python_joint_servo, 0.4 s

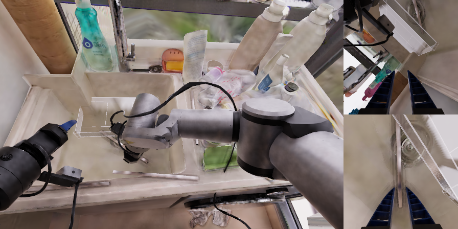R joints -66 -14 79 -69 122 -66 111, 341 42 -130, 8 11 -99, 79 -61 0, 27. L joints 21 49 -13 -142 -178 -40 4, 363 223 70, 83 -21 -51, -23 71 -66, 31. Camera 115 7 507, 53 -15 -83, -10 -99 12
right.servo_j([-1.159, -0.251, 1.372, -1.201, 2.128, -1.150, 1.932])
right.gripper.move(0.027)
left.servo_j([0.370, 0.861, -0.227, -2.471, -3.103, -0.696, 0.062])
left.gripper.move(0.031)

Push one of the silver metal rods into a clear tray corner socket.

right.servo_j([-1.145, -0.231, 1.383, -1.160, 2.134, -1.125, 1.916])
right.gripper.move(0.026)
left.gripper.move(0.030)
